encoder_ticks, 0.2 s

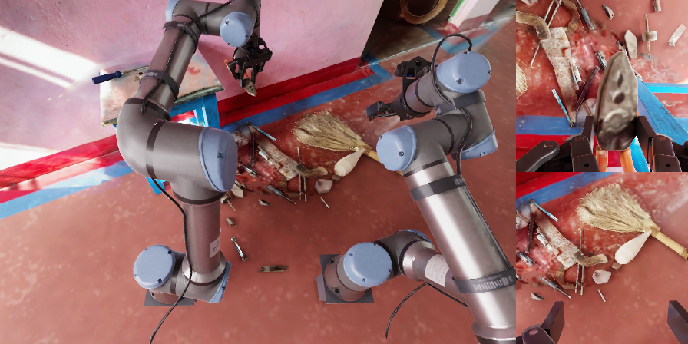R joints -72 -53 -113 -77 81 16, 370 -362 670, 47 -1 -88, -2 -100 1, 88. L joints -101 -111 -63 -97 90 141, 604 44 600, 0 0 -100, -45 89 0, 41. Camera -182 36 1254, 53 -3 -85, -2 -100 3
1227,1440,763,1171,2971,2229,88,895,784,1336,949,3071,3656,41

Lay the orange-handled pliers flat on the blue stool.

1227,1440,763,1171,2971,2229,88,918,759,1436,874,3070,3703,1
